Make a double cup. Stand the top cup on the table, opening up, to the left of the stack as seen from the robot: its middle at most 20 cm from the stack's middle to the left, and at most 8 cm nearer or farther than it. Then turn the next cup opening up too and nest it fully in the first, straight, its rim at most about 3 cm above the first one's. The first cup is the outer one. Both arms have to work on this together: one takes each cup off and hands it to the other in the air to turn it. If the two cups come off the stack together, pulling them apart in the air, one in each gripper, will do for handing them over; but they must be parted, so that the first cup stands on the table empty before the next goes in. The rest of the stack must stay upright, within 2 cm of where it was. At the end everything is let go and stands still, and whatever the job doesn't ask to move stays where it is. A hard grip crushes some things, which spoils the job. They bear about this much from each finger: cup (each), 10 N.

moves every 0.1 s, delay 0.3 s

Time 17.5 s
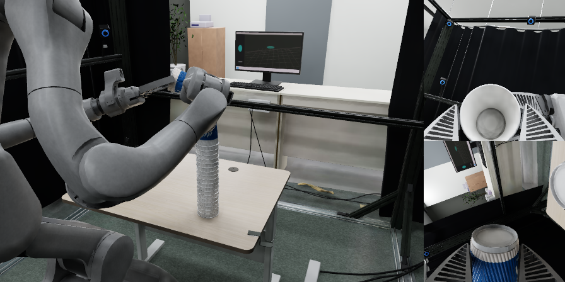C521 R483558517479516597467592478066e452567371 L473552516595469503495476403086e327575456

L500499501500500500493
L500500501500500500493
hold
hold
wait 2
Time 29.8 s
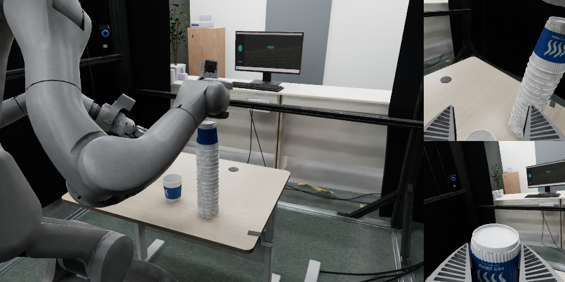C521 R487565515481521596596522514066e454564367 L459611528586548517526487404097e313569473

R501498500498502512500 L497477494500502489500
R503498500498503512500 L497479494499502489500
R502497500497503516500 L498470493499503485500
R502498500498502511500 L498478496500502489500
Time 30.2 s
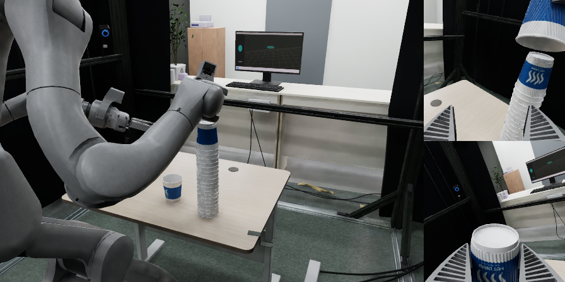C521 R482564517478518596591540513066e452567371 L459599526594532514520483404097e307568467

R502497500498503511500 L498477495499502489500
R502497500497504516500 L499468494499502485500
R501498500498502512500 L499477495499501489500
R502497500499502512500 L499477495499502488500
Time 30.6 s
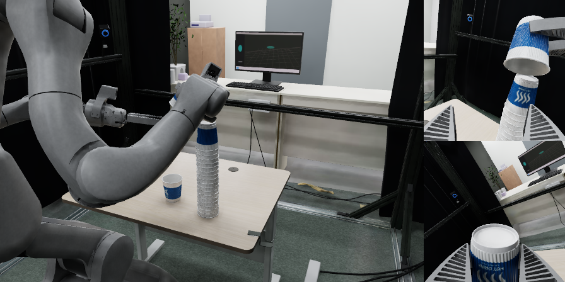C521 R483564517478519596583556508066e451569376 L458589524598516511514480403097e305569464

R502497500498503516500 L499469494499502484500
R502498500498503511500e503499500 L499477497499501489500
R502497500499502509500e507496491 L499480497500501491500
R501500499498502511500 L499478496500502489500
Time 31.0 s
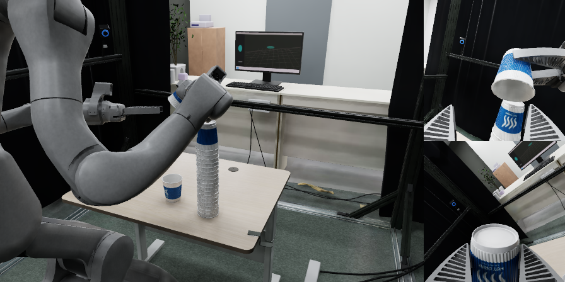C521 R482564517478518596570572503066e449571381 L459577521600498507507477403097e306570461

R501501500497502510500 L500478497499501489500
R500500500498502508500e505496491 L500483498500501492500
R501498500499502507500e506494487 L500486497500501493500
R502502499499501507500 L500487498500501494500
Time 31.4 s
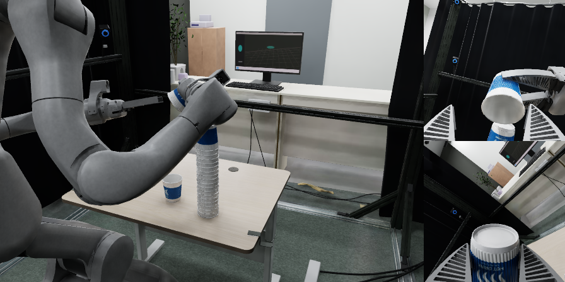C521 R483564517478518596558581498066e450571381 L459568519599484505501476403097e309571459

R501501499499501506500 L500489498499501495500
R501500500499501505500 L499491498499501496500
R500499500499501504500 L499493498500500497500
R501499500499501504500e503497492 L499493499500500497500
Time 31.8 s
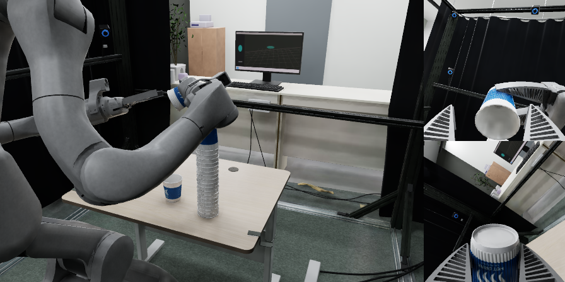C521 R483564517478517596549587496066e452570379 L459563518597475504498476403097e312572459

R501498500500501504500e503496492 L500493498500501497500
R502500499500501504500 L500493498500501496500
R501500499500501503500 L499494499500500497500
R500500500496503516500 L499497500
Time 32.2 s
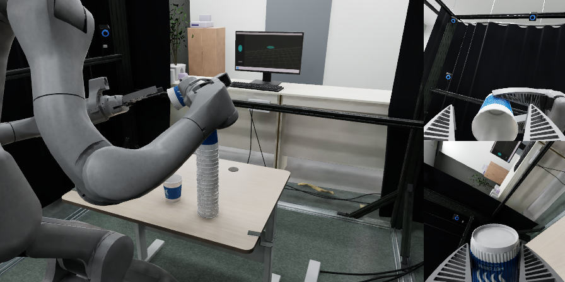C521 R482563517478517596544589494066e453569378 L459560518596472504497476403097e313572458

R500499500494506530500 L499498500
R504503499492507533500 L499498500
R504504499492507534500 L499498500
R503504499492507534500 L499498500
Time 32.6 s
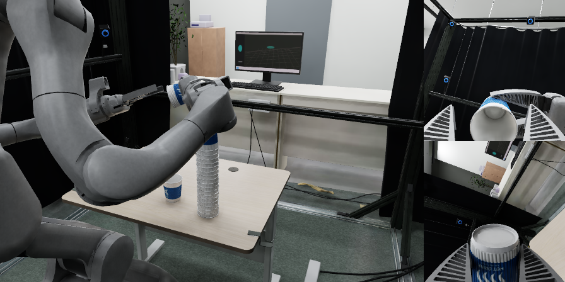C521 R482563517478516596528596490066e453569376 L459559517595470503496476403097e314573458

R503504499492507534500
R502502499495504519500
R502502499498502505500
hold
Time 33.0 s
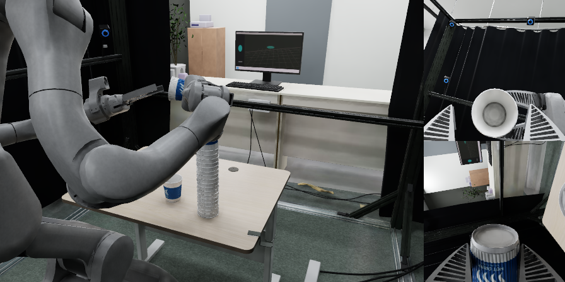C521 R482563517478515596478595480066e451568373 L459559517595469503496476403097e314573458

hold
hold
hold
hold
